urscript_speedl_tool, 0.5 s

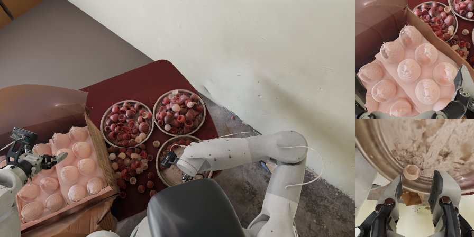R 42 1105 242, -2 100 0, 53 1 85, 38. L -448 827 278, 24 58 78, 95 2 -30, 126. Camera 1169, -1 91 42, 100 1 0

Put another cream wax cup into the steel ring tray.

speedl(in_tool([0.117, 0.032, 0.002, 0.02, 0.07, -0.18]), a=5) # right
rq_move(177) # right
speedl(in_tool([0.000, 0.000, 0.000, 0.00, 0.00, 0.00]), a=5) # left
rq_move(0) # left
